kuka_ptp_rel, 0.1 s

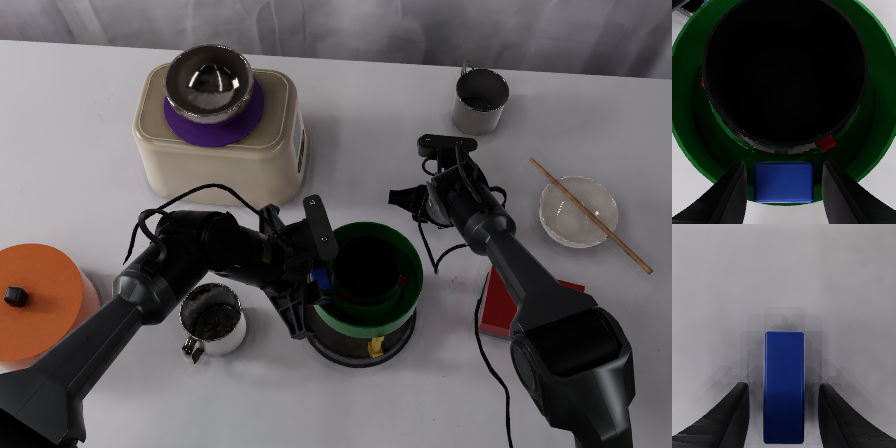R joints 16 135 -104 -11 47 34, 502 -121 21, 35 -3 -94, -8 -100 0, 38. L joints -28 95 -70 -30 49 61, 320 51 165, 17 -49 -86, -94 -34 0, 40. Camera 5 6 981, 43 3 -90, 7 -100 0

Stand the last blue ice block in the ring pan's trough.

R: PTP_REL {A1 0.01, A2 -0.12, A3 0.23, A4 0.02, A5 -0.11, A6 0.03}
R: GRIP(32.4)
L: GRIP(40.2)
